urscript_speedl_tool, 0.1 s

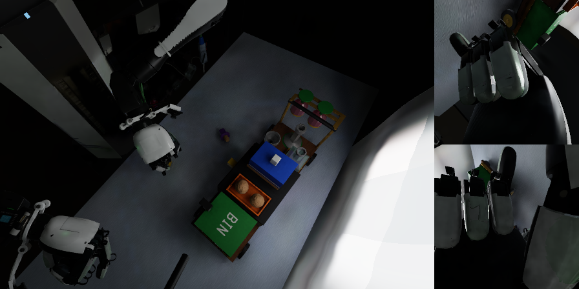R -285 569 -52, 3 94 -34, -99 0 -10, 45, tips 39 103 69, 40 33 75, 23 74 8, 39 72 -5, 53 72 -17. L -170 662 259, -30 94 -19, 52 0 -85, 56, tips 28 -113 74, 30 -31 78, 20 -74 9, 32 -73 -5, 47 -73 -20. Camera 717, 0 91 41, 100 0 0

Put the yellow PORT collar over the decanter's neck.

speedl(in_tool([0.000, 0.000, 0.000, 0.00, 0.00, 0.00]), a=5) # right
rq_move(120) # right
set_thumb([0.000, 0.000, 0.000]) # right
set_index([0.000, 0.000, 0.000]) # right
set_middle([0.000, 0.000, 0.000]) # right
set_ring([0.000, 0.000, 0.000]) # right
set_little([0.000, 0.000, 0.000]) # right
speedl(in_tool([0.026, 0.019, 0.054, -0.05, 0.03, 0.07]), a=5) # left
rq_move(88) # left
set_thumb([0.000, 0.000, 0.000]) # left
set_index([0.000, 0.000, 0.000]) # left
set_middle([0.000, 0.000, 0.000]) # left
set_ring([0.000, 0.000, 0.000]) # left
set_little([0.000, 0.000, 0.000]) # left
